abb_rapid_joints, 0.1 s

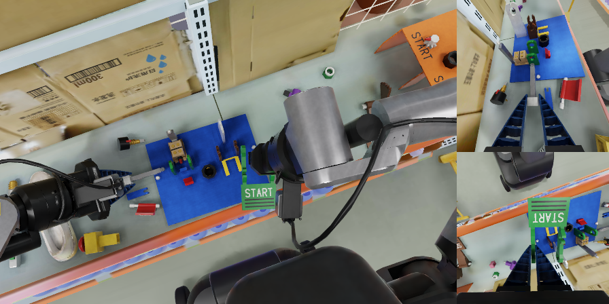R joints -106 -71 77 -130 77 -78 11, 289 -113 119, 8 7 -99, 28 96 9, 8. L joints -56 89 -64 -103 -42 -48 3, 361 192 45, 11 -70 -70, -98 3 -18, 22. Camera 205 11 846, 18 -6 -98, -33 -94 0
T_ROB_R: MoveAbsJ [-105.6,-71.4,77.1,-130.0,77.2,-78.3,11.0], vmax, fine, tool0;
T_ROB_R: g_MoveTo 8.0;
T_ROB_L: MoveAbsJ [-55.9,88.9,-64.4,-103.4,-41.8,-47.9,3.4], vmax, fine, tool0;
T_ROB_L: g_MoveTo 21.6;

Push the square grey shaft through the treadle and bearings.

T_ROB_R: MoveAbsJ [-106.2,-71.0,76.8,-130.3,76.9,-78.4,10.9], vmax, fine, tool0;
T_ROB_R: g_MoveTo 0.0;
T_ROB_L: g_MoveTo 0.0;
